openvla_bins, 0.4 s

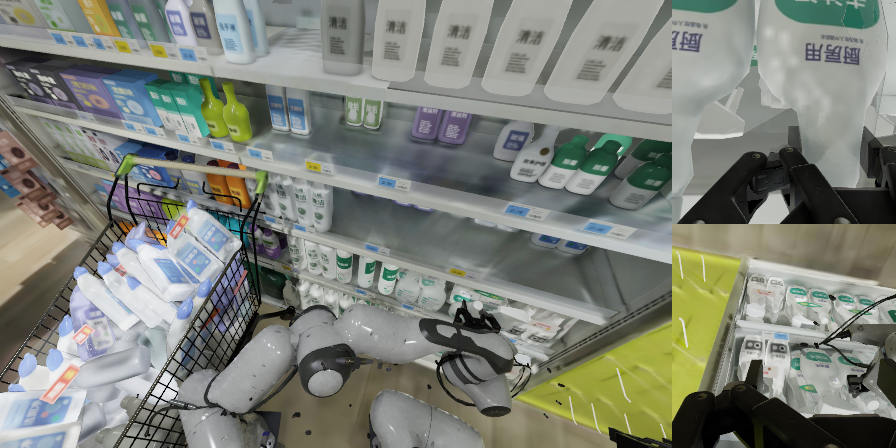R 583 417 532, 9 33 94, -98 -13 13, 88. L 469 281 951, 23 -52 82, -97 -13 19, 47. Camera 1134, -1 -68 -73

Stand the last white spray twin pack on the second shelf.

128 128 128 128 128 128 254 134 123 144 128 129 126 22
